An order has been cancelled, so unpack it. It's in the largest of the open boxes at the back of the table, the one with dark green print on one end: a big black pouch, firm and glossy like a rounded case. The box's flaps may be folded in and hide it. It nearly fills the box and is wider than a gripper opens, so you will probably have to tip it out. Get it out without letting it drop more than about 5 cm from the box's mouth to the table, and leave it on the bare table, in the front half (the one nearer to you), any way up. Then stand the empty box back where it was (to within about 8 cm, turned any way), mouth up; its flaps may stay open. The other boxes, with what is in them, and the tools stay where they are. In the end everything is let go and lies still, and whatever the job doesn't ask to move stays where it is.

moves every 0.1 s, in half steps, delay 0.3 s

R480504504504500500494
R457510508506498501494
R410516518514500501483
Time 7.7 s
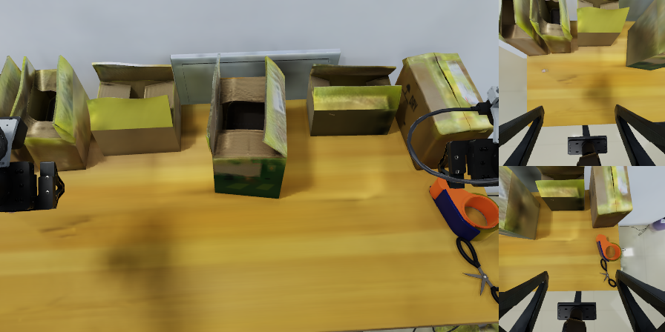C558 R588647337496587548600502505098 L414649328500590544600499503098

R379514523522502500486
R363516522526508502480
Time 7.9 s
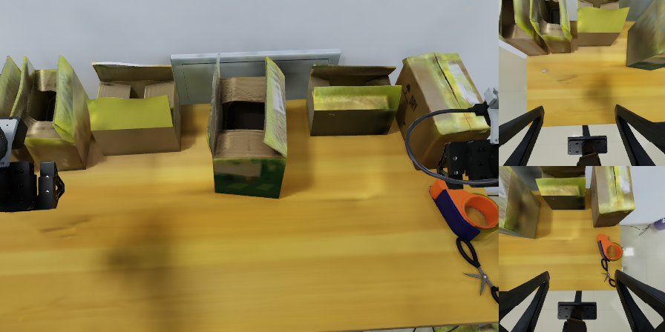C558 R586649337494588547600503507094 L414649328500590544600499503098

R367518522526516502485
R371522527526520502479
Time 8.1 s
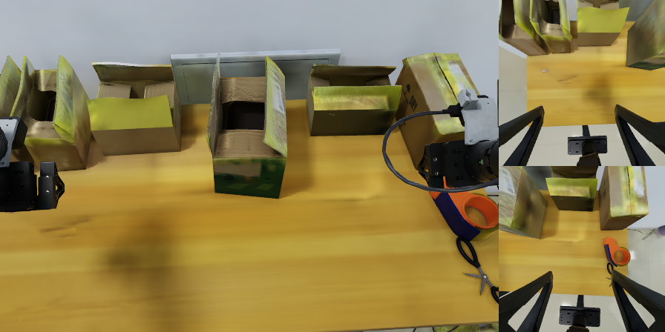C558 R577652340491586550599503513082 L414649328500590544600499503098

R373522531526520502486
R374530537526520502479
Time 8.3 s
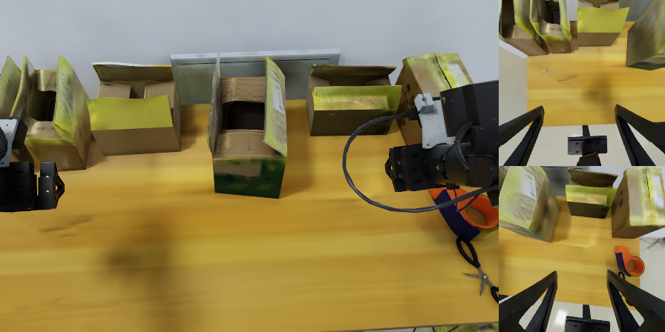C558 R563654342489583555598502518069 L414649328500590544600499503098

R372534539524520502485
R372530539526518500479
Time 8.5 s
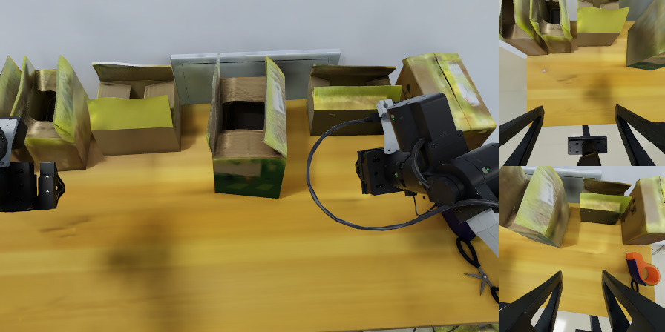C558 R549656344487579560598502519055 L414649328500590544600499503098

R370526541528516501486
R368518542530514503480
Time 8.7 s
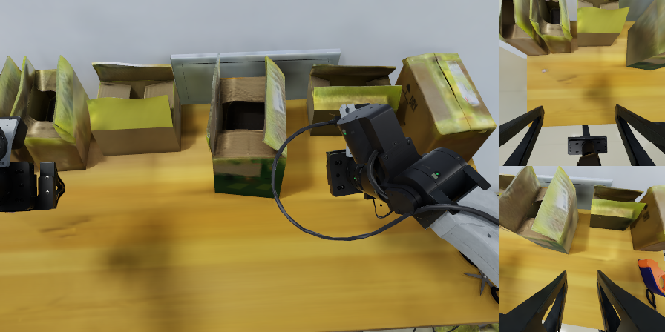C558 R536659346486575565598502519041 L414649328500590544600499503098

R364506544532512505486
R388488538530512507490
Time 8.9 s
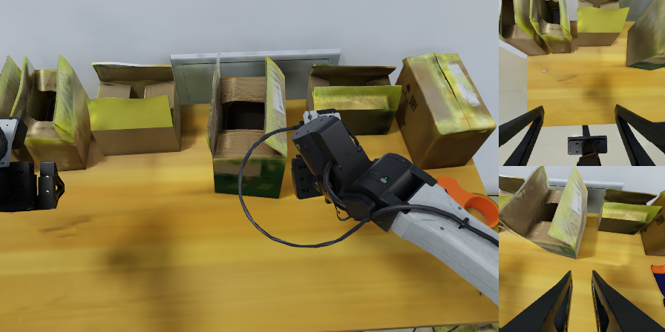C558 R524665349487572568598500519027 L414649328500590544600499503098

R415480533528512506500
R458468524521512508500
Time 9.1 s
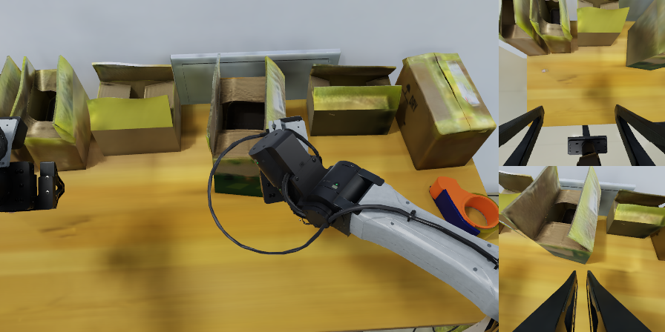C558 R511670351488568572598498519013 L414649328500590544600499503098

R480462520517510510500
R493460515513510509500
